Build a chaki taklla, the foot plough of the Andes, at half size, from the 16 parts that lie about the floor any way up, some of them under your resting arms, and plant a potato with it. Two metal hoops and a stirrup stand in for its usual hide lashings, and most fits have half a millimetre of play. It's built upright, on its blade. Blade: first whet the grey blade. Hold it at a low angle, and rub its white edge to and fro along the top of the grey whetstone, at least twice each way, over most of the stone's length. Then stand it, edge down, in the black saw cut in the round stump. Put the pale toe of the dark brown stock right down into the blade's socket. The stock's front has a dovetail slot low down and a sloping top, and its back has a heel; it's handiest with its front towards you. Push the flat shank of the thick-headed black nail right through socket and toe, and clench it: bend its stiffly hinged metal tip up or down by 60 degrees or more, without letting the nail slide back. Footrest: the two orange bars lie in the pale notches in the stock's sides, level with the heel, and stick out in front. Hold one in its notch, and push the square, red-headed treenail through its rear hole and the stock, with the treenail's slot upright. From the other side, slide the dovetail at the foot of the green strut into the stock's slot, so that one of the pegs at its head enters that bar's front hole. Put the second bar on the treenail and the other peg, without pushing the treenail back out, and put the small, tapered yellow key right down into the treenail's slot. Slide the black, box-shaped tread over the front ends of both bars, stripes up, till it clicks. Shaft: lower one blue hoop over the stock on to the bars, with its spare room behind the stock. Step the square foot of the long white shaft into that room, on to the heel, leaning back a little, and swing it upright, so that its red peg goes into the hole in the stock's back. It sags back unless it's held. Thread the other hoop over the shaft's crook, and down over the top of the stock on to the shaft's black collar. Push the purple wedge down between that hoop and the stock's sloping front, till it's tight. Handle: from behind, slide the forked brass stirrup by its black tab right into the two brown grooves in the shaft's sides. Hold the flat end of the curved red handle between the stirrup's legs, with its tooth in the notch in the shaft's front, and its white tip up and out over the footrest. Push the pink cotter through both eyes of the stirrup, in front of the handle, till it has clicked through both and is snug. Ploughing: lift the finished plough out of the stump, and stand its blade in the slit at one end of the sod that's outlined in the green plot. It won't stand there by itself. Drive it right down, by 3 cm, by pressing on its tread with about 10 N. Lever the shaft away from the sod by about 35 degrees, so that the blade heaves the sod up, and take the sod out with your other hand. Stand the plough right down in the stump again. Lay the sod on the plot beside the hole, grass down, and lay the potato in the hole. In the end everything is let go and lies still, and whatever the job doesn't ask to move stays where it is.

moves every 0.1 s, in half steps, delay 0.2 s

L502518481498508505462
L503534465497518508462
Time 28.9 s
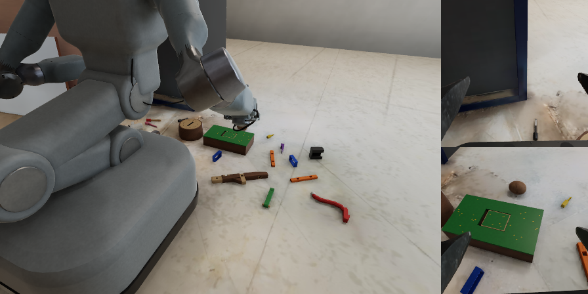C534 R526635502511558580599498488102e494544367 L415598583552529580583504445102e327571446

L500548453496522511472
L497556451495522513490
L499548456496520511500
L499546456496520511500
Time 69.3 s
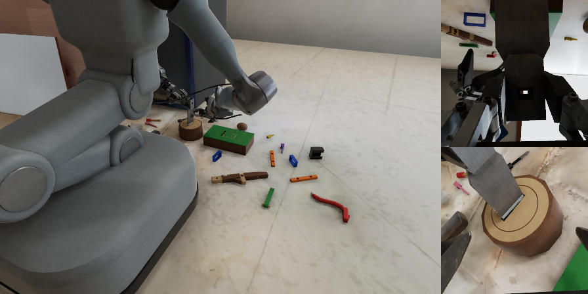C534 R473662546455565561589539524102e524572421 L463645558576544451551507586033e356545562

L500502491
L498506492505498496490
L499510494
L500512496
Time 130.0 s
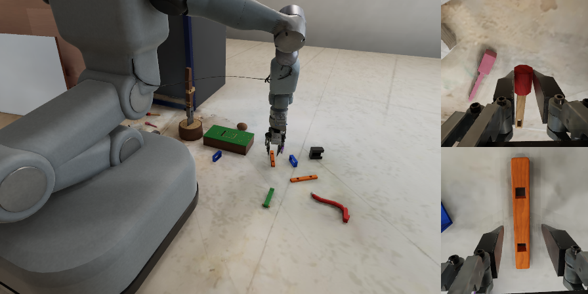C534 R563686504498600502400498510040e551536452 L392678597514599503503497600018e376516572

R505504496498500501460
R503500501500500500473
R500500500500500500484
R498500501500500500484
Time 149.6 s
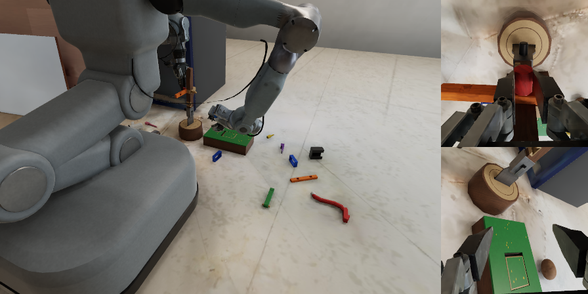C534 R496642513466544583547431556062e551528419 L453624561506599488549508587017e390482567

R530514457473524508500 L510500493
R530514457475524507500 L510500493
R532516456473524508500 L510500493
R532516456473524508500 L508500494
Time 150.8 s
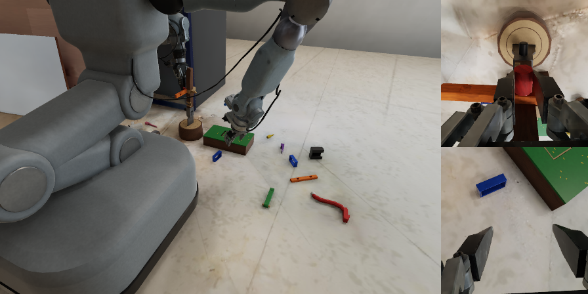C534 R518655483494586551586478547062e550511410 L453624561506599488549508587017e390482567

R537514465474524506500 L510500493
R539514466474524506500 L510500493
R544514466474524506500 L510500493
R546514463474524506500 L510500493
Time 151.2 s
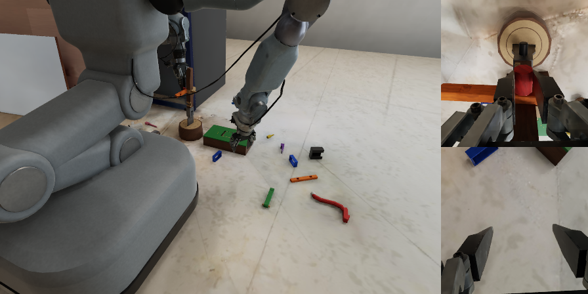C534 R525660472497595531595493532062e550509409 L453624561506599488549508587017e390482567

R547516464476524505500 L508500494
R546516465476524505500 L508500494
R541518465474524506500 L510500493
R544518466473524504500 L510500493
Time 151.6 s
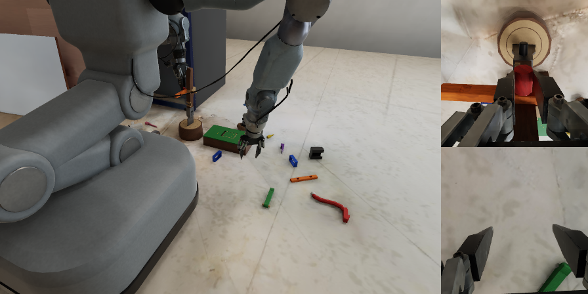C534 R533663462495599511599503515062e550509410 L453624561506599488549508587017e390482567

R544518466473524504500 L510500493
R544516466474524506500 L510500493
R546518465474526506500e500532509 L510500493
R547518464473526504500e506526526 L508500494
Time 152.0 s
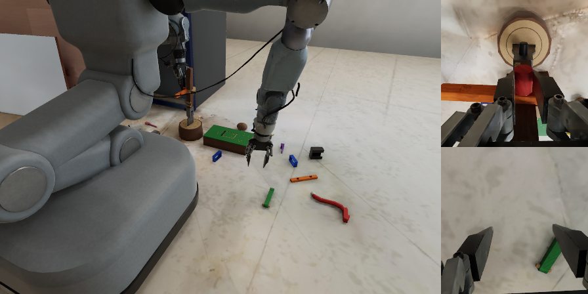C534 R539666453491599494600509498062e551513412 L453624561506599488549508587017e390482567

R544520462476524505500 L508500494
R544516462476520505500 L510500493
R542510471480514500500 L510500493
R538506478486510498500 L510500493
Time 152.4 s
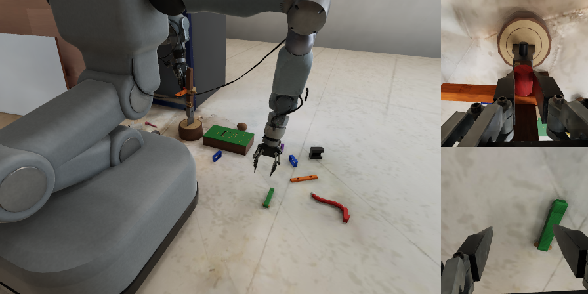C534 R544670445483596478597512478062e553517420 L453624561506599488549508587017e390482567

R526506479487510502500 L510500493
R522506481487510502500 L510500493
R523506487491508500500 L510500493
R516504488493504499500 L508500494
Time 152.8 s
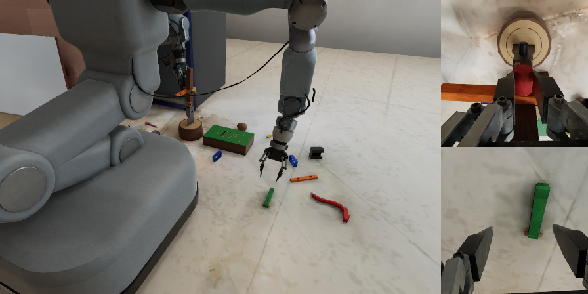C534 R549671440479593470594511468062e555516432 L453624561506599488549508587017e390482567

R515504489494504501500e502500541 L510500493
R512504492492506502500e502502546 L510500493
R517504490491506500500 L508500494
R513502490494504501500 L510500493
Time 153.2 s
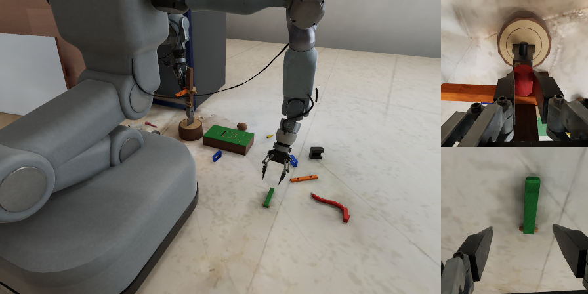C534 R551672438476591466592511463062e556517439 L453624561506599488549508587017e390482567

R508502494 L510500493
R505500496e500498518 L510500493
R500500500e500496513 L510500493
L510500493
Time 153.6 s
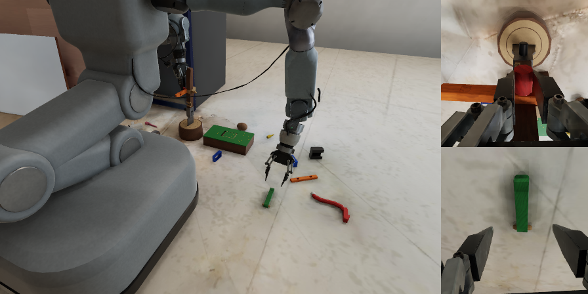C534 R553673436474590463591510460062e556518444 L453624561506599488549508587017e390482567

L508500494
L510500493
L510500493
L510500493
L510500493
L508500494
L510500493
L510500493499502498517
L510500493499502498517
L508500494499502498514
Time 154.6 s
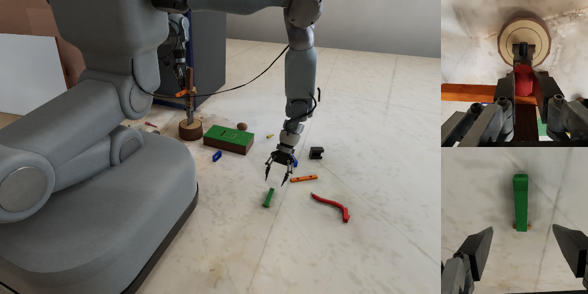C534 R553672436475589463591510461062e556518445 L453624561506599488549508587018e390482567

L504500498500500500505
hold
hold
hold
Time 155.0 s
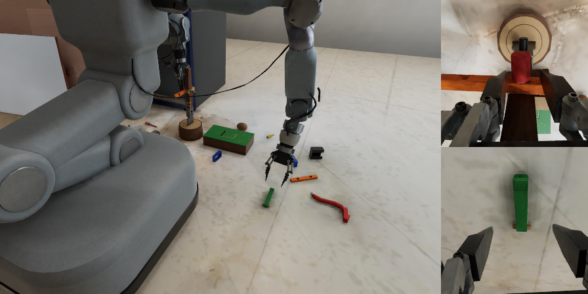C534 R553672436475589463591510461062e556518444 L454624561507599487550508586033e390482566

hold
R497500493506500495500 L499478503
R494502487512500488500 L498458505
R483500473517502485500 L483442515499500498540
R475500474521502483500e499468436 L467442520500500500540
R478498477512502492500e499478470 L475466516500500500540
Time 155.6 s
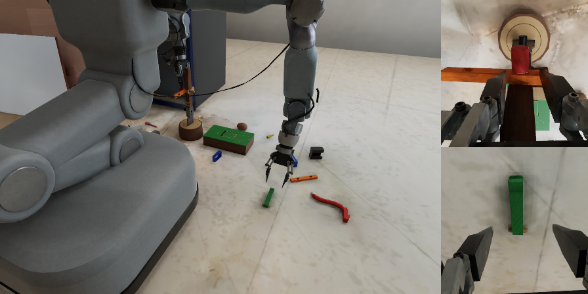C534 R554673435481593469592506462062e556515439 L453619561507599487550508586039e389478566

R479498483507502497500 L471488514500500500539e470492501
R493500490510502493500 L460500514500500500527
R489500481508502494500 L459500515500500500514
R491500485506500495500 L468500511
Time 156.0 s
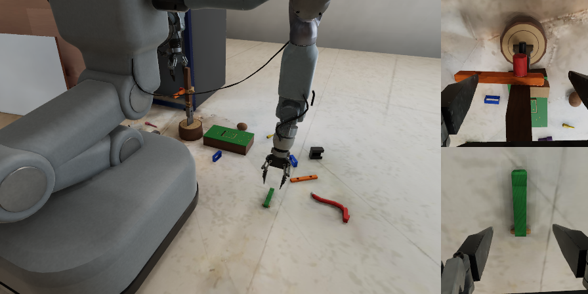C534 R551673433488597479592502461062e556511431 L448613565507599487550508586093e382474565

R493500490505500496500 L473500508
R493500490 L477500508
R496500491503500496500 L481500507
R498500490 L483500506
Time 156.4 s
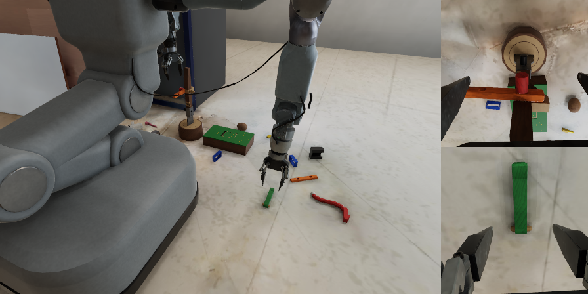C534 R550673431492598483592501461062e555510425 L442613567507599487550508586101e377473565

R494500487502502499500 L485498505
R498500490503502496500 L483498506
R497500488 L485500505
R495500489 L487500502
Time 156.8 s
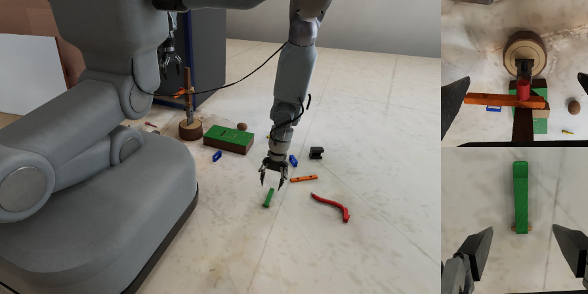C534 R550673430494599486592500460062e554510423 L439613568507599487550508586101e375472565

R498500492 L494500501
R501500493
R499500494
R499500494
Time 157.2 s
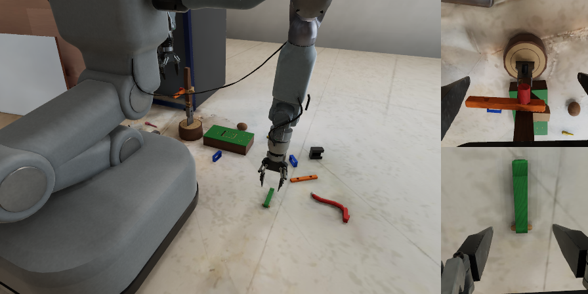C534 R549673430495599486592499460062e554509422 L438613569507599487550508586101e374472565

R501500493
R498500492
R498500492
R499500494
R501500493
R501500493
R501500493
R499500494
R499500494
R499500494
R499500494
R499500494
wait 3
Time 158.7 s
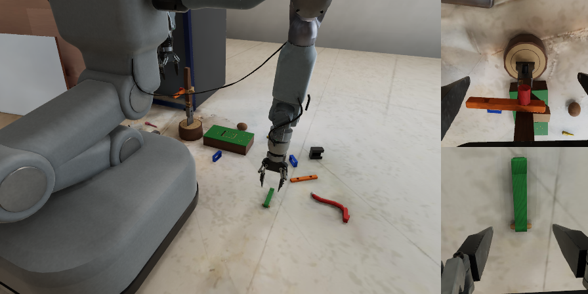C534 R549673429495599486592499460062e554510423 L437613569507599487550508586101e374472565

R498526496502500499478
R497550493502500499478
R498560490499498498484
R500560491
R499544494
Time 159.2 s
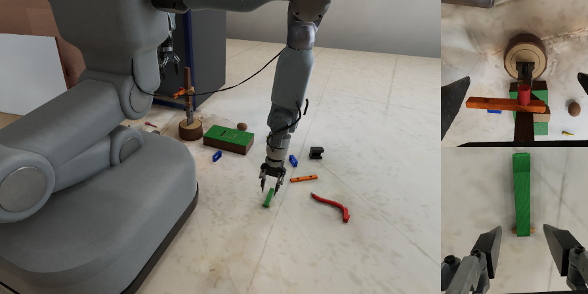C534 R548681428496599487591499460041e555515431 L437613569507599487550508586101e374472565

R503530496
R504516503500500500460
R503506507500500500460e499506494
R502502508500500500473e500500491
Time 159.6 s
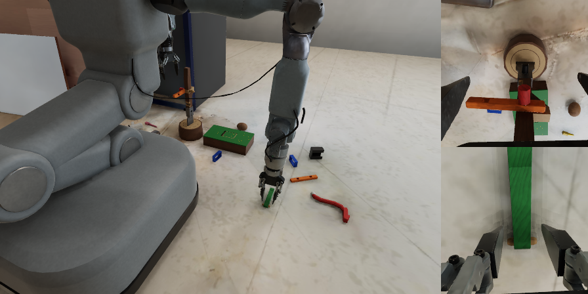C534 R548688426496599486592498460034e555522437 L437613569507599487550508586101e374472565

R502500508502500499484
R503500505502500499484
R503500505500500500484
R500478504
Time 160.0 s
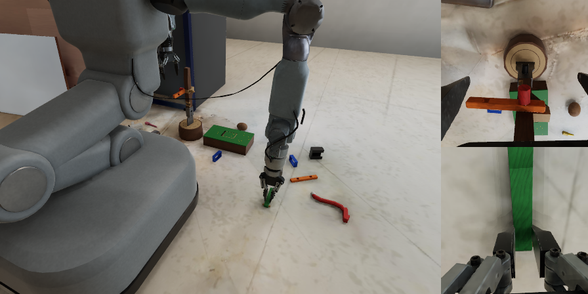C534 R548688426496599486592498460017e555522436 L437613569507599487550508586101e374472565

R501456506
R499452507
R494456507
R497474508
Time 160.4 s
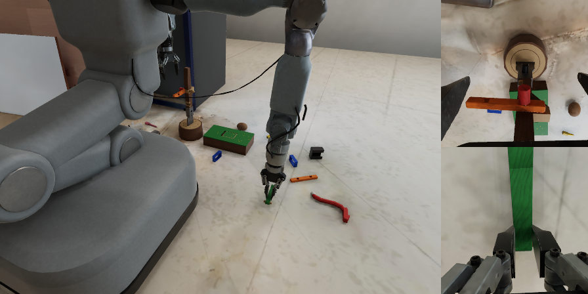C534 R549683426496599485592498461017e555517432 L437613569507599487550508586101e374472565

R498492505
R499500507
R500500504
Re498500492
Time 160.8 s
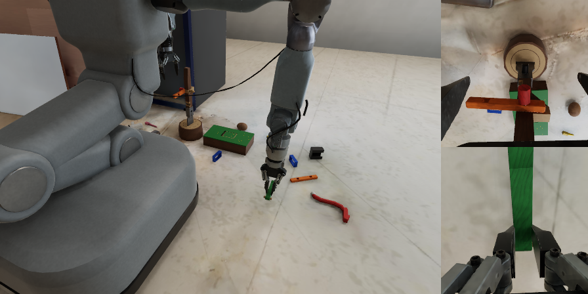C534 R548678427496599486592498460017e555513426 L437613569507599487550508586101e374472565

hold
hold
hold
hold
hold
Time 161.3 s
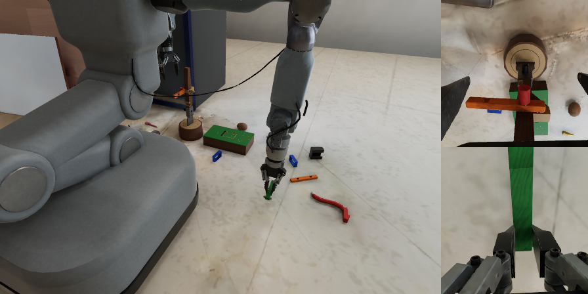C534 R548678427496599486592498460017e555513426 L437613569507599487550508586101e374472565

hold
hold
R480484514508498507490 L505486487492494497460
R463470529514496516490 L508472474486490493460
R452462538516496519490 L511464471484490490460
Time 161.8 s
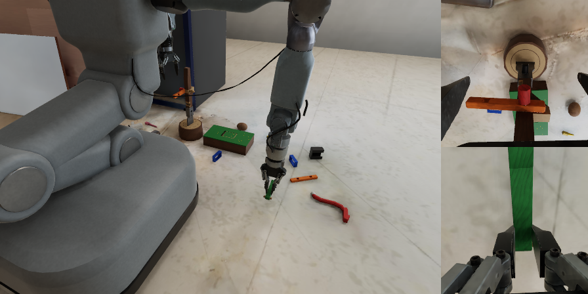C534 R548678428495599487592499461017e554513424 L437613568507599486549509587096e373472565

R451460541516494519490 L512462465481490489471
R451462541516494519490 L511464468481488489482
R442454550519494522490 L513456463481486487492
R433444560524494526490 L515448453475484485500
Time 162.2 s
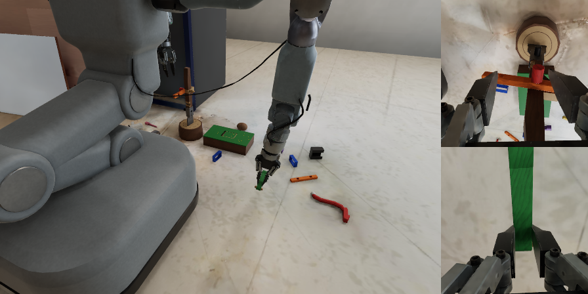C534 R538670434482598496593515466017e552508414 L439606562515596475543517589048e366471564

R438448556521494526490 L514452456476486487500
R448456549518494520490 L512460464481488489500
R452460545517494516490 L512462465483488488500
R452460543516494519490 L512466465481488489500
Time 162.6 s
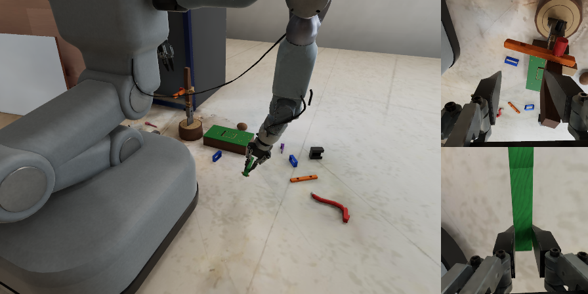C534 R526661443465593508590536474017e548506404 L441596554527588462535528589043e356472563

R452458543516494519490e500494500 L510468464481490489500
R455460541517494518490 L511470466481490489500
R451460536516494519490 L510476464481488489500
R451460536514494520490 L510480464481488489500
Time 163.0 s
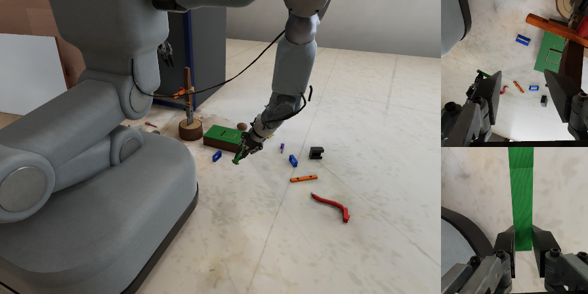C534 R516653452453587517585550483017e546505402 L443589548538580454530537588043e349474562

R451458541516494519490 L509482463482490491500
R453460542517494518490 L510486464482490491500
R451458541517492518490 L512488464480488490500
R450460539516492519490 L510492464480488490500
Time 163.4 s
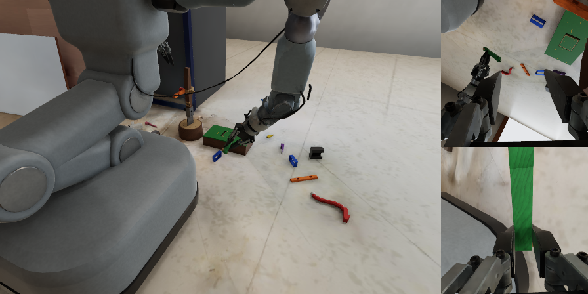C534 R505645459441577524578563492017e547505402 L445585541547571448525546585043e342477561

R450460539516494519490 L508496465481488489500
R449460537516494519490 L508500465481488489500
R450460535514492520490 L508502465481490492500e487524502
R448460536514492520490 L508508465481490492500e493526503
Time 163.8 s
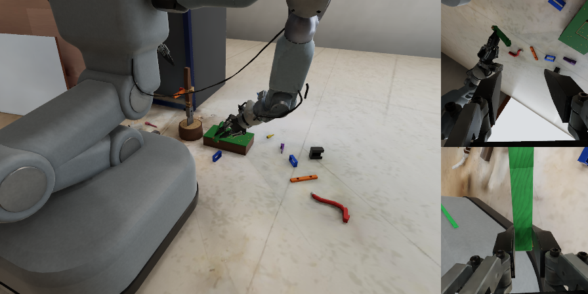C534 R496636467430565529569573503017e549506406 L447583535558559443522555580043e337483560

R450460535516494519490 L507512463481488492500
R450460530514494520490 L504514463481488492500
R448460531514492520490 L506516462481488492500
R449460533516492519490 L507520463481488492500
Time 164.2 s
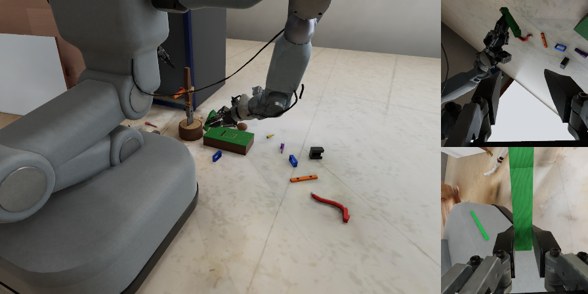C534 R485628475420551532558580515017e551508413 L449583529566547441520564574043e334489561

R452462534516494519490e507524530 L505522464481488492500
R452460534514494520490e507528528 L506522466481488492500
R451460536516494519490 L508522465480488490500
R451460536516492519490 L508522465480488490500
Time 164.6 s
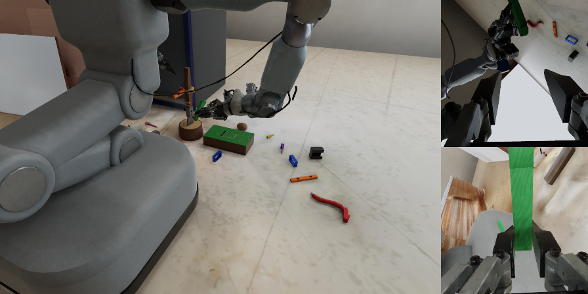C534 R475619482413536533545585526017e553512420 L451587522574534442519572567043e333497562

R453460536516492519490 L508526465480488490500
R456462534515494517490 L508524465480488490500
R463468529512496516490 L507522468481490493500
R470476521510496513490 L511520468483490492500
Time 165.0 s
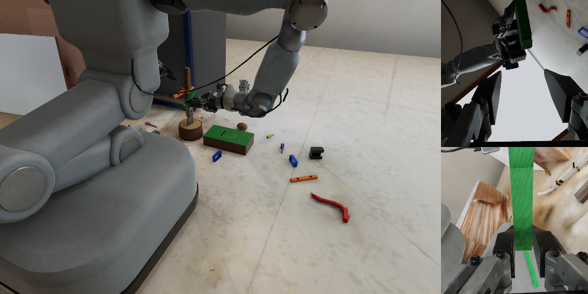C534 R465611490407520532531587538017e555517428 L452591516582519445520579558043e334508563

R478484515506496508490e500520513 L515516471486490493500
R484488514505498506490e498516505 L513516472487494495500
R487490510504498505490 L513512481491496495500
R494494505 L514508487
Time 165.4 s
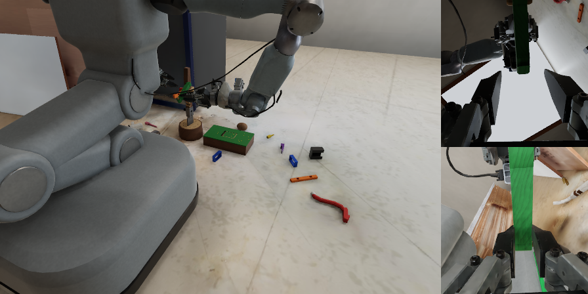C534 R459606494405510530524587544017e555521433 L454594510586509450520584550043e336517563

R499496503 L514504491
L516500492
L516502492497498499500
L515500491
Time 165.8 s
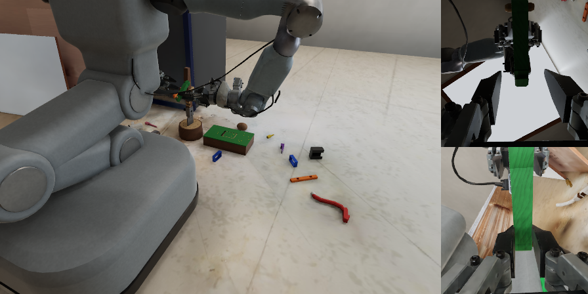C534 R458606495405509530522586545017e555522434 L457596507587506451521585548043e338522564

L513502490
L509500496
L504500498
hold
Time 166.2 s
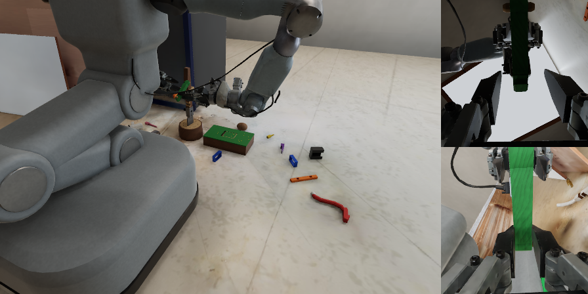C534 R458605495405509530522587545017e555522434 L459596506587506451521586547043e340523564

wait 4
L518500491500500500493
L528500485503502501493
L529498482503502501495
L515496491
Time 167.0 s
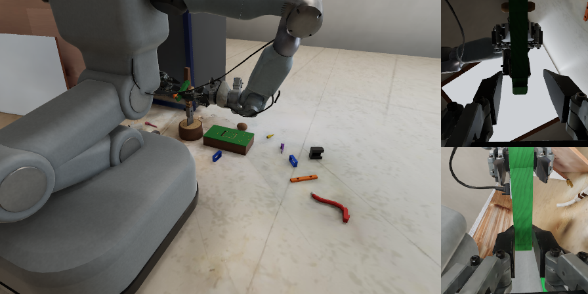C534 R458605495405509530522586545017e555522434 L461596505587506451521586547040e342524565

L514496491
L514500491
L515500489
L511500490
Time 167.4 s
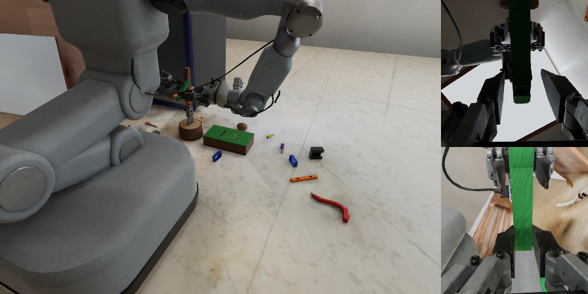C534 R458605495405509530522586545017e555522434 L465596503587507451520585548037e345525566

L512500492
L514500491
L514500491
L506500495500502500464
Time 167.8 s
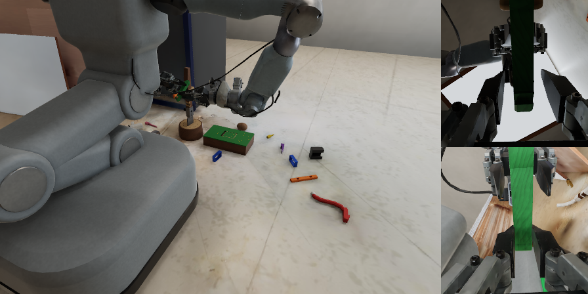C534 R458605495405509530522586545017e555522434 L467596501587507451521585548037e347526566

L502500499500502500464
L500500500500500500476
L500500500500500500484
L500500500500500500484
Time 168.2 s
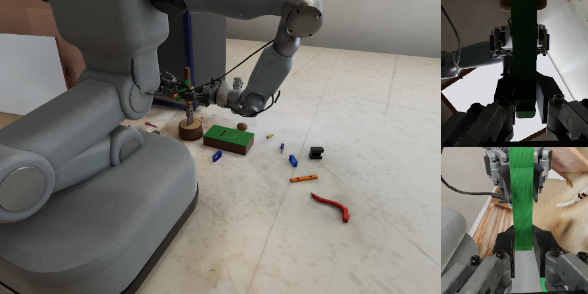C534 R458605495405509530522586545017e555522434 L469596500586507450521585548017e349527566

L500500500500500500484
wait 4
R500500500500500500519
R500500500500500500519
R500500500500500500516
R500500500500500500505
hold
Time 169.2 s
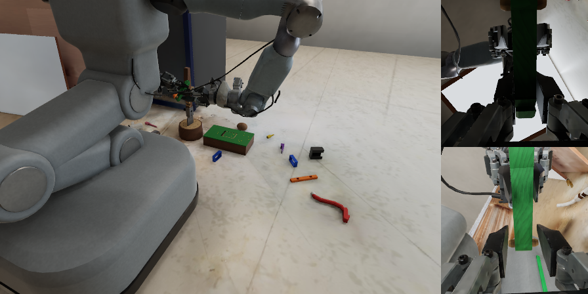C534 R458605495405509530522586545032e555522434 L469596500586507450521585548017e349527566

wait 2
R514500496
R527498492
R535502490
R531502492
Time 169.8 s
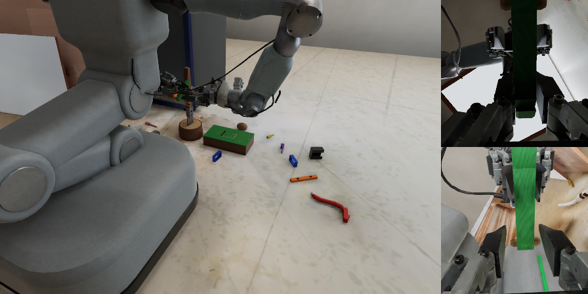C534 R459605495405508529521587545035e555521434 L469596500586507450521585548017e349527566

R525502493
R521502492
R517504494
R517504494
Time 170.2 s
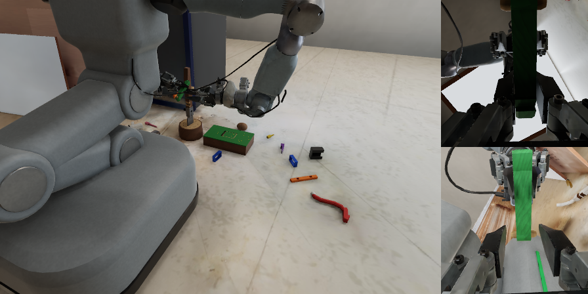C534 R465604493405508530521586546035e555520431 L469596500586507450521585548017e349527566

R516502492
R516502492
R513502494
R507504497
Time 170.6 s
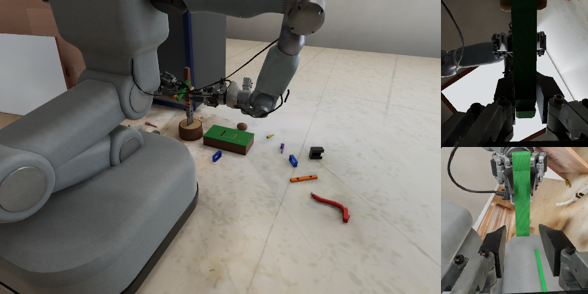C534 R467604493405508530521586546035e555519431 L469596500586507450521585548017e349527566

R503504496
R503502496
R503502496
R503502496
R503502496
R503502496
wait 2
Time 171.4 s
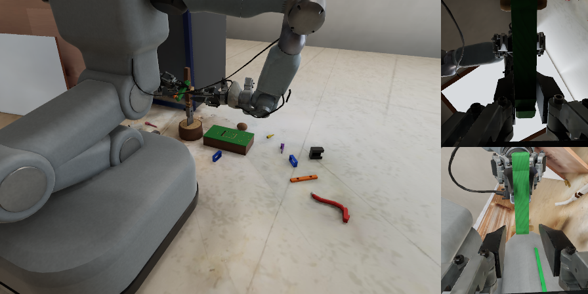C534 R468604492405508530522586545035e555519430 L469596500586507450521585548017e349527566

hold
L499508503495498509490
L501516506492496515490
L502522508489494523490
L500528509488494530490
R499504503494506496500 L499528507488494530490
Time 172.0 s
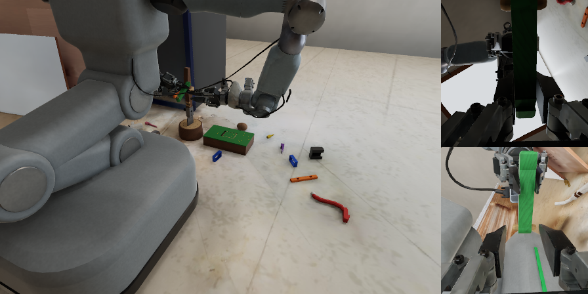C534 R468604492405508530522586545035e555519430 L469599501587511452513589544017e348526567

R501508506488514493500 L499528507487492528490
R499508507482520491500 L499530507486492531490
R498508510480524490500 L501528506486494531490
R496508511477526489500 L503526505487494528490
